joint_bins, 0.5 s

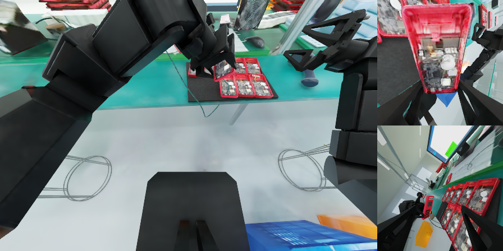R joints -27 40 -6 -94 -112 -5 65, 596 -305 151, 56 83 -2, 44 -32 -84, 91. L joints 71 -14 -58 111 114 71 -48, 518 -79 112, 13 -69 -71, -25 -72 65, 63. Torso joints 180. Base. Camera 217 25 305, 50 0 -87, 0 -100 0

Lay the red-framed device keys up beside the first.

148 103 124 86 120 101 105 234 92 128 163 144 117 104 142 102 128 128 128 128
